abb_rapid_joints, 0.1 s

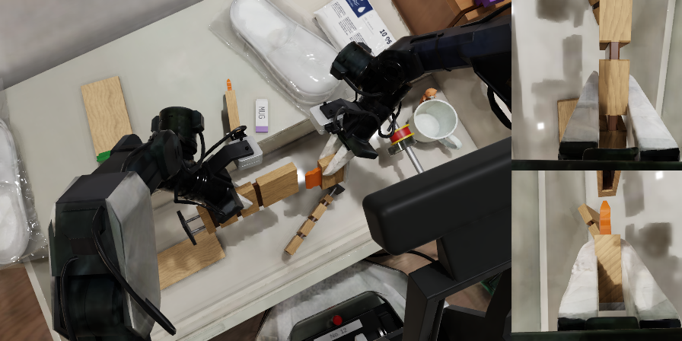R joints 22 129 -100 37 39 -66, 337 -62 34, -34 68 -65, 89 2 -45, 18. L joints -21 119 -99 43 -23 63, 338 106 50, -35 -45 -82, -91 -7 42, 18. Camera 251 119 762, 17 -7 -98, -40 -92 0
T_ROB_R: MoveAbsJ [21.9,129.0,-100.2,36.8,38.8,-65.6], vmax, fine, tool0;
T_ROB_R: g_MoveTo 18.0;
T_ROB_L: MoveAbsJ [-21.2,119.1,-98.6,43.3,-23.4,62.8], vmax, fine, tool0;
T_ROB_L: g_MoveTo 18.0;

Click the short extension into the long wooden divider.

T_ROB_R: MoveAbsJ [21.9,129.0,-100.3,36.8,38.8,-65.6], vmax, fine, tool0;
T_ROB_R: g_MoveTo 0.0;
T_ROB_L: MoveAbsJ [-20.8,119.8,-98.1,43.3,-24.1,64.0], vmax, fine, tool0;
T_ROB_L: g_MoveTo 0.0;
